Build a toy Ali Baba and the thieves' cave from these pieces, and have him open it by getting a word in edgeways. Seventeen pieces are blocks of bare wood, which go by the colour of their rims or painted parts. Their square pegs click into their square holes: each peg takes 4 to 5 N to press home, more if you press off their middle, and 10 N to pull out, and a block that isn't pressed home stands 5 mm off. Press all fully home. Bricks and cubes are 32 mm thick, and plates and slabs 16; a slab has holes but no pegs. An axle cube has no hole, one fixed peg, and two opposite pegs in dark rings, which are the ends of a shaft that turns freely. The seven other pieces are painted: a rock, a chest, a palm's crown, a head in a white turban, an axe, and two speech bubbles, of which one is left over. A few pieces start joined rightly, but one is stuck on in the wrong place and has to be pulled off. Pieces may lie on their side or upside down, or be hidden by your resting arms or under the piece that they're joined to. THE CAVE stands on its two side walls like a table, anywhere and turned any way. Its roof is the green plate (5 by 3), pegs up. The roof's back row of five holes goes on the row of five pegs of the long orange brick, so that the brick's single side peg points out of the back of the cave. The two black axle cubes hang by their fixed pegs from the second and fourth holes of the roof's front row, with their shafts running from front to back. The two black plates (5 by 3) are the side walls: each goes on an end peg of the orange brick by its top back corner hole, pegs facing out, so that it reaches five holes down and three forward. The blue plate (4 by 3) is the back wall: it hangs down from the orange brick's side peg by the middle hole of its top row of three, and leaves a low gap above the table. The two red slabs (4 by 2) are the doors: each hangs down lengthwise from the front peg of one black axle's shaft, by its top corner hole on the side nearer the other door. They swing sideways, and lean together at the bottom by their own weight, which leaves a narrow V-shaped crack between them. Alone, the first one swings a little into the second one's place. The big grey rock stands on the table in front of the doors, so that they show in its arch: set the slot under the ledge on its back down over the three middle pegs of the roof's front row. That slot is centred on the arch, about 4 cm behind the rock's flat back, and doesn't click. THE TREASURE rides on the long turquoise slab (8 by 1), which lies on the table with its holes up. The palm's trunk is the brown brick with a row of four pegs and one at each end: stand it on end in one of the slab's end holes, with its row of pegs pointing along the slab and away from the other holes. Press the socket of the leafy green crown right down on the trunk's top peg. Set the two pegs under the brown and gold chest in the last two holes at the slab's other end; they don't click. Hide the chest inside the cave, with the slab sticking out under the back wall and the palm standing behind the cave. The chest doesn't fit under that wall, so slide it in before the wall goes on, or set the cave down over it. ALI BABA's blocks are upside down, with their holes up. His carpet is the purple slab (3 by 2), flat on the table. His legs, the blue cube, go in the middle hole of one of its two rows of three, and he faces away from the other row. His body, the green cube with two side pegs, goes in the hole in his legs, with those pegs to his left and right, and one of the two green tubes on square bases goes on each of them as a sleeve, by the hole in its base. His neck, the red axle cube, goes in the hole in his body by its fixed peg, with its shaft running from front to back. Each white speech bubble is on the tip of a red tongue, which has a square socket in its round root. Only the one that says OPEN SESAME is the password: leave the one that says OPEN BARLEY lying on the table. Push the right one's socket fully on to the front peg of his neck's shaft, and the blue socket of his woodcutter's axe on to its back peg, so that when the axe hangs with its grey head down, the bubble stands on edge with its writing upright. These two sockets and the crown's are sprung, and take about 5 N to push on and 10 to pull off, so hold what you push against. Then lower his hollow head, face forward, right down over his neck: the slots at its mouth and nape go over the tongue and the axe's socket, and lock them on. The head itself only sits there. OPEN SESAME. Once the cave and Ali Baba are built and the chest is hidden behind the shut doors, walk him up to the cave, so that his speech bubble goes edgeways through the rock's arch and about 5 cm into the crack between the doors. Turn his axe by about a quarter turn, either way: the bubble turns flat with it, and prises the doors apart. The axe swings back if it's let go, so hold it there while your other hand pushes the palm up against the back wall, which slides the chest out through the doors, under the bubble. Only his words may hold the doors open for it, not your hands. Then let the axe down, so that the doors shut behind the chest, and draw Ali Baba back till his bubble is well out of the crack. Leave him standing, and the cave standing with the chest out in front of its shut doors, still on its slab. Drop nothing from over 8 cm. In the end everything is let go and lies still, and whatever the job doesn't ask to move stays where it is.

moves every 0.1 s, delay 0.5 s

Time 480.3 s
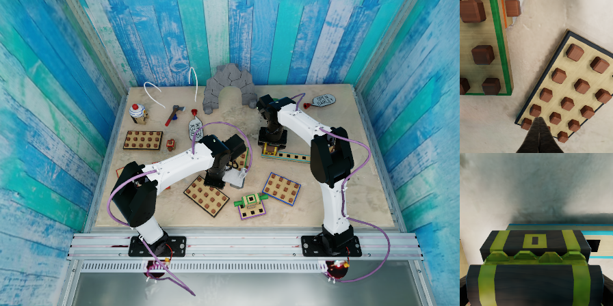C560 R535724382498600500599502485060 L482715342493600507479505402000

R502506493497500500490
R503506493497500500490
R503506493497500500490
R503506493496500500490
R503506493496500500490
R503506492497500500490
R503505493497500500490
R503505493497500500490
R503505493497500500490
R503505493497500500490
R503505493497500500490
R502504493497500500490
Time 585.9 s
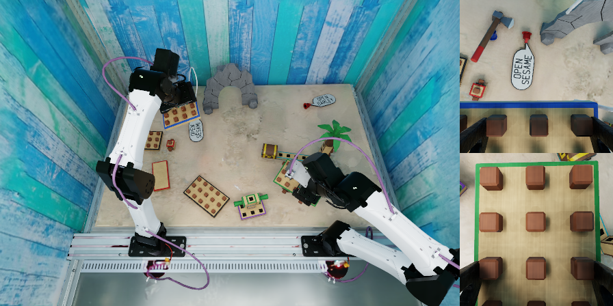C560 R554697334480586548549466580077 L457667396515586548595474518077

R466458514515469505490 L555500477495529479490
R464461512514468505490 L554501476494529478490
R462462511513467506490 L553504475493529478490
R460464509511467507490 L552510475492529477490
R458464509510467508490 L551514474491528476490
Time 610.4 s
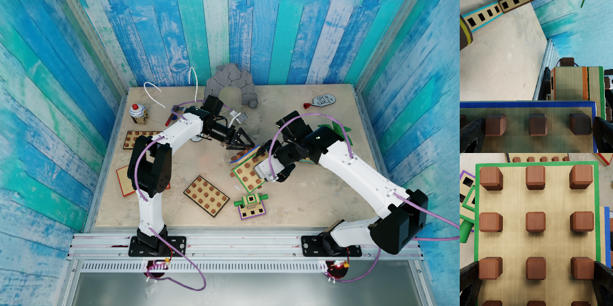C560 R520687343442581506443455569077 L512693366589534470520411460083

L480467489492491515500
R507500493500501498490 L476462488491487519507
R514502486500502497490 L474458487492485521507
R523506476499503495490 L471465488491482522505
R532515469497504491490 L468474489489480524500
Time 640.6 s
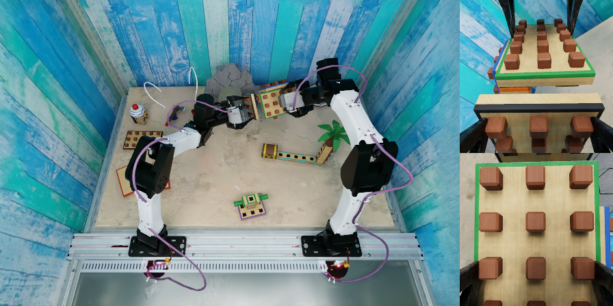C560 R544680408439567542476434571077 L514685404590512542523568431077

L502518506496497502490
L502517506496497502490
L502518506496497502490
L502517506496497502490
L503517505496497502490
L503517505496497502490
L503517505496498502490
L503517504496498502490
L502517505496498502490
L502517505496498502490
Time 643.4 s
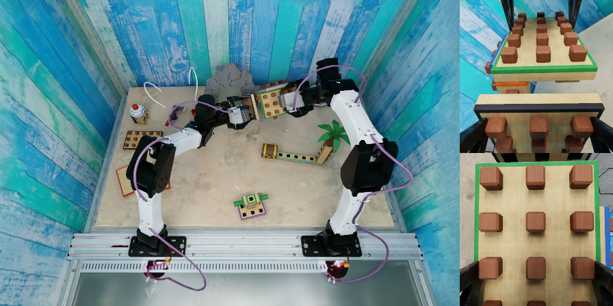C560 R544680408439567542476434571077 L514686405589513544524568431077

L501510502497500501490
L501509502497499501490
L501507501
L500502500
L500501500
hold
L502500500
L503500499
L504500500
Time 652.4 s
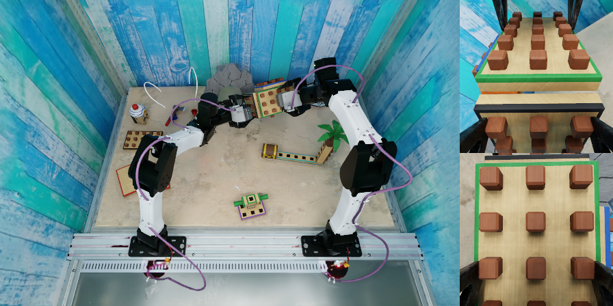C560 R542679409437565543476431568077 L516686407588514545524569431077

R462498470494484509490 L525496482501510501490
R462498470494484509490 L525496482501510501490
R462498470494484509490 L525497482500510500490
R462498470494484509490 L525497482500510500490
R462498470494484509490 L525497482501510500490
R462498470494484509490 L525497482501510500490
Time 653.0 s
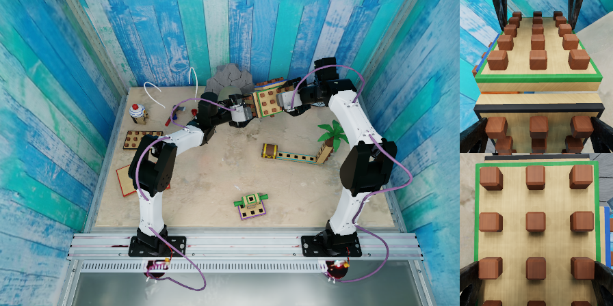C560 R542679409437565543476431568077 L516686407588515545524569431077

R462498470494484509490 L525496482501510500490
R462498470494484509490 L525496482501510500490
R462498470494484509490 L525497482501510500490
R462498470494484509490 L525497482501510500490
R462498470494484509490 L525496482501510500490
R462498470494484509490 L525497482500510500490
R470498476495487507490 L520498486500508500490
R476499481496490506490 L516498488500506500490
R481499484497492505490 L513499490500505500490
R485499487498493504490 L510500492500504500490
R485499487498493504490 L510500492500504500490
R487499489498494503490 L509500493500504500490
R490499491498495503490 L507500494500503500490
R492499493499496502490 L505501495
R494500494499497501490 L504501496500502500490
R497500496499498501490 L502501497
R499500498500499500490 L501502498499501500490
R499500498 L501502498
R499500498 L501502498
R499500498 L501502498
R499500498 L501502498
R499500498 L501502498
R499500498 L501502498
R499500498 L501502498
R499500498 L501502498
R499500498 L501502498
R499500498 L501502498
R499500498 L501502498
R499500498 L501502498
R499500498 L501502498
R499500498 L501502498
R499500498 L501502498
R499500498 L501502498
R499500498 L501502498
L501502498
R499501498 L500502499
R499501498 L501502498
R499501498 L501502499
R499501499 L500502499
R499501499 L501503499
R499501498 L501503499
R499501498 L501502498
R499501499 L500502499
R499501499 L500503499499500501514
R499502499 L501503499499500501506
R499501499 L501503499499500501505
R498501498 L498509503497497502500
R497499499 L496513506495494504500
R499495503 L490522513491490506500
R503490509503503503490 L484531520488487507500
R506488512504504503490 L482535523486486508500
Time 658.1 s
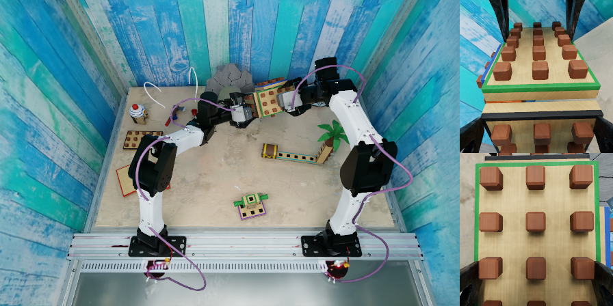C560 R542679409437565543475431568077 L517683406591511541522571433085

R506488512504504503490 L482537523485486509500
R506488512504504503490 L482539523485486509500
R506488512504504503490 L482539524485486509500
R506488512504505503490 L482539524485486509500
R506488512504505503490 L482539524484485509500
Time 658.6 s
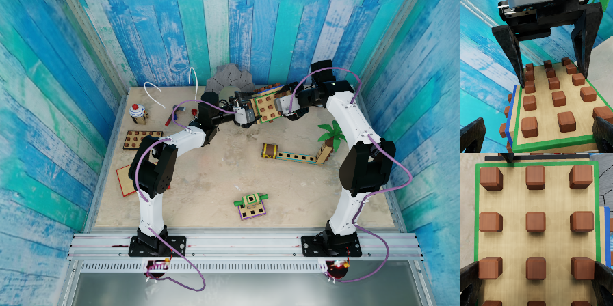C560 R540682405436567537471434570077 L521676401594502534521576438083

R506488512504504503490 L482539525484485509500
R506489512504504503490 L482539525485485509500
R506488512504504503490 L482539525485485509500
R506489512504505502490 L482539525484485509500
R507489512504505502490 L482539525484485509500
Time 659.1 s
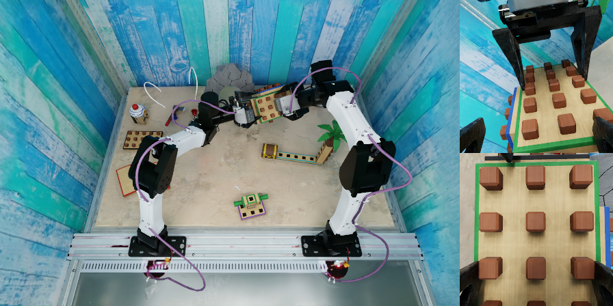C560 R540682405436567537472434570077 L521676401594502533520576438083

R507489512504505502490 L482539525484485509500
R507489512504505502490 L482539525484485509500
R507489513504505502490 L482540525484485509500
R507489512504505502490 L482540525484485509500
R506489512504504502490 L483539524484485509500
R505489512504504502490 L483539523484486509500
R505489512504504502490 L483539523484486509500
R505489511504504502490 L483539523484486509500
R505489511504504502490 L484539523484486509500
R505489512504504502490 L484539523484486509500
R505489512504504502490 L485539521485486509500
R505489512504504502490 L485539521485486509500
R505489512504504502490 L485539521485486509500
R505489512504504502490 L485539521485487509500
R504489510504503502490 L485539521485487509500
R504490509504503501490 L486537519485487508500
R503492507503502501490 L487536518486488508500
R502493505 L488536518486488508500
R502494504 L488536517486489508500
R502494504 L488536517486489508500
R502494504 L488536517486489508500
R502494504 L479535512486489508500
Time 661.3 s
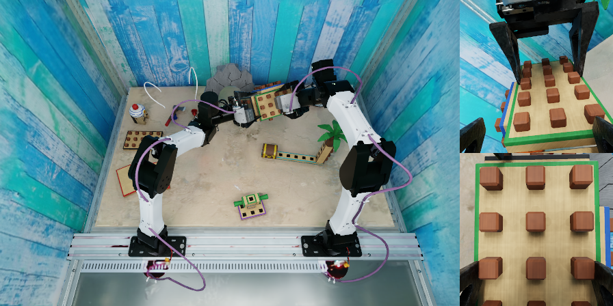C560 R540681407436566540474433569077 L521677402594503535521575438083

R502494504 L470533508486489508500
R502494504 L462531501487490508500
R502494504 L460526494488491507500
R502495503 L460523498488491508500
R501497502 L460523503487490509500
L458529514485488512500
L456536519482486515500
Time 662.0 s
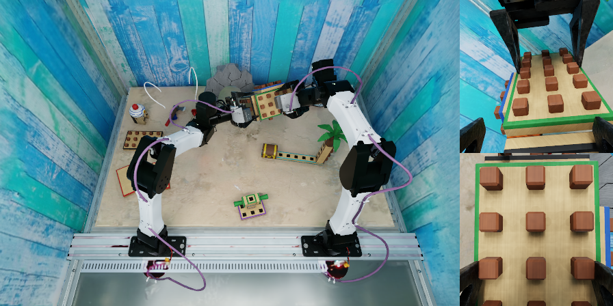C560 R540680407436565540475432569077 L515679402592505539522574436083

L463540518481487515500
R502494500501501500490 L463537521482486516507
R505488501501502500490 L460532524483485517507
R506485501 L458531525483484517505
R513480500502505500490 L453536524481483519500
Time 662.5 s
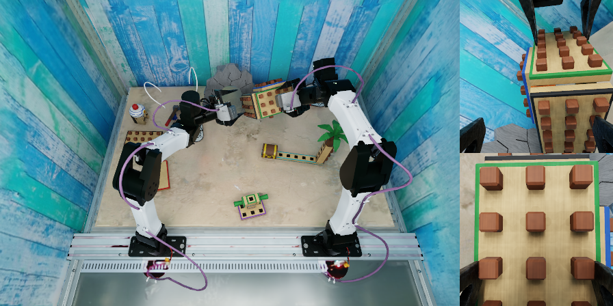C560 R541679408436565541475431568077 L502676404588508546525575439083

R519481498501507499490 L452545521479482520500
R520486495499507499490 L455549517478484519500
R527483495500509498490 L453555514477484521500
R532481495502511497490 L450560513475484522500
R531481495502511497490 L454562509475486521500
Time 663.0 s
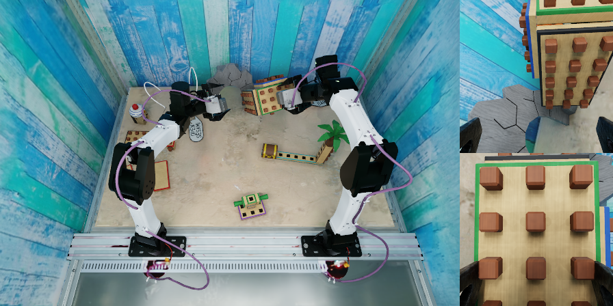C560 R542675409436563545477429566077 L490677412581522555523573436089

R531486495502511496490 L450565505473486521500
R529494496502511495490 L448565500472487522500
R523499496501510495490 L453561497473488520500
R520506497500509495490 L450561491472489521500
R517511500501508496490 L448562486471490522500
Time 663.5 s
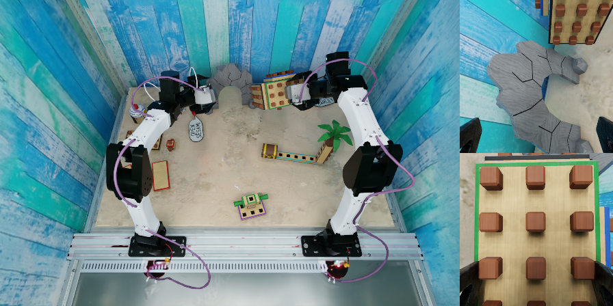C560 R551671412440562551484428568077 L475678421565540565521573434089

R513508500501506496490 L458558484474491518500
R512504500502505496490 L464555483475492516500
R509501501503505496490 L462555478473493517500
R508504501503504496490 L454555477471493519500
R508506500502504496490 L453553476472493518500
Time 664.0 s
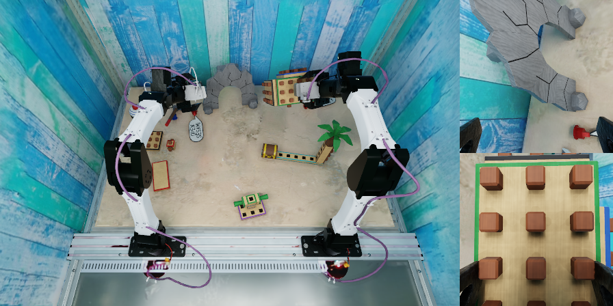C560 R558671412446563556489429569077 L462684425552556565516568428089

R507504499501504496490 L450556469470494519500
R507501498502504496490 L451557463467495520500
R507500498502504497490 L462552465471496516500
R506500498502503497490 L468548465473497514500
R506499497501503497490 L465548460471498515500
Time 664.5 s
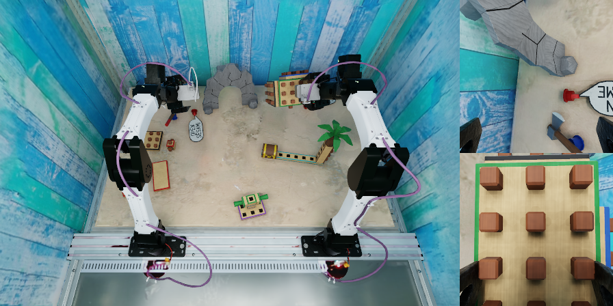C560 R560675413448563557490429570077 L449689425537571560511560421089

R506499497501503497490 L458549457468498517500
R506499497501503497490 L458548458468498516500
R506499497501503497490 L456550451466498516500
R506499497502503497490 L458550447465499515500
R506499497501503497490 L468544452468500512500
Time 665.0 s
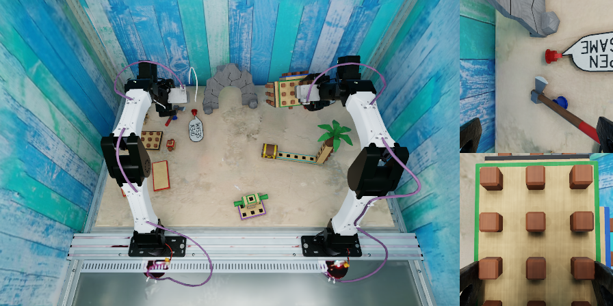C560 R560675414448563557490429570077 L439695422526582551506551414089

R505498497501503497490 L476538457472500510500
R505497497502503497490 L478537456472500509500
R505497497502503497490 L476538453471501510500
R504496497502502497490 L474539454471500509500
R504496497502502497490 L475539454471500509500
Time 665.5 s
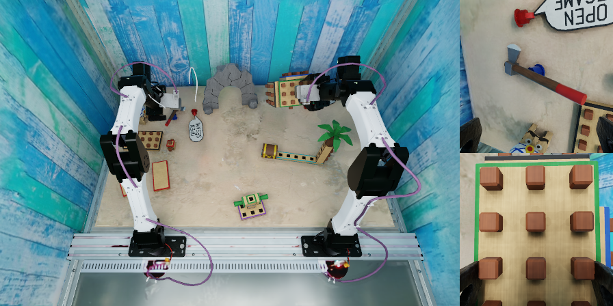C560 R561676414449564557490429570077 L426702416513592536501536407089

R504495497502502497490 L478537455472500508500
R504495497502502497490 L482533457474501507500
R504495497502502497490 L484531458475500506500
R504495497502502498490 L485529460476500506500
R503495497502502498490 L486530460476500506500
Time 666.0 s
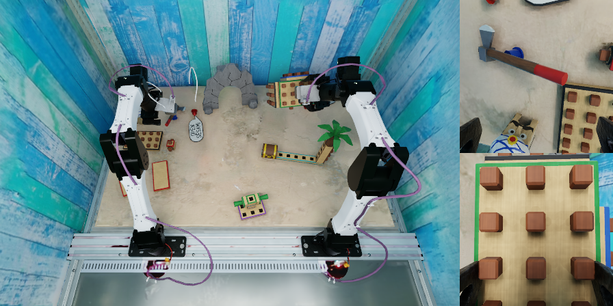C560 R561676414449564558490429570077 L421705413508596528498528404089

R503496497502502498490 L486531460476500505500
R503497497 L486532459475500505500
R502499497 L487531459475500505500
R502499498 L488530460476500505500
R502499498 L490526461477500504500
